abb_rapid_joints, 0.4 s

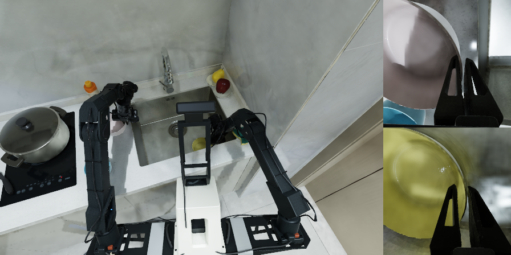R joints 23 138 -98 10 -1 8, 425 -116 44, 12 23 -97, 22 -96 -20, 10. L joints -11 107 -110 58 21 -13, 430 314 297, 11 23 -97, 9 -97 -22, 3. Camera -157 27 1131, 54 -3 -84, -6 -100 0
T_ROB_R: MoveAbsJ [23.0,138.2,-98.2,9.7,-0.7,7.6], vmax, fine, tool0;
T_ROB_R: g_MoveTo 10.5;
T_ROB_L: MoveAbsJ [-10.9,107.4,-110.3,58.2,20.7,-13.2], vmax, fine, tool0;
T_ROB_L: g_MoveTo 3.4;

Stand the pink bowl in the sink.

T_ROB_R: MoveAbsJ [24.2,133.0,-96.3,13.1,-1.5,8.5], vmax, fine, tool0;
T_ROB_R: g_MoveTo 28.0;
T_ROB_L: MoveAbsJ [-26.2,108.4,-104.0,57.5,28.0,-28.8], vmax, fine, tool0;
T_ROB_L: g_MoveTo 0.0;
